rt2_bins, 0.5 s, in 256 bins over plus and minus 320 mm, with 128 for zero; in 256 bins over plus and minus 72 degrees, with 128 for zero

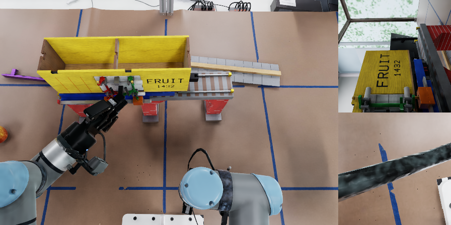R 193 -83 65, -1 0 -100, -98 22 1, 2. L 418 105 273, 72 -70 1, 2 1 -100, 31. Camera 188 -17 806, 35 -1 -94, -1 -100 1

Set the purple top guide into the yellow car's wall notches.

0 128 128 128 128 128 128 250 121 134 127 130 126 127 158
